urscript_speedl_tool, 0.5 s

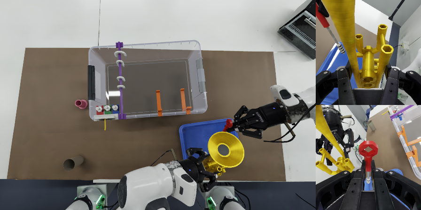R 271 552 -14, -84 43 -34, -6 54 84, 12. L 212 562 -142, 87 49 8, 29 -37 -88, 57. Camera 891, 1 99 13, 100 -1 0

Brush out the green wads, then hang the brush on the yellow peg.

speedl(in_tool([0.000, 0.000, 0.000, 0.00, 0.00, 0.00]), a=5) # right
rq_move(255) # right
speedl(in_tool([0.015, 0.040, 0.047, -0.20, -0.13, 0.66]), a=5) # left
rq_move(209) # left
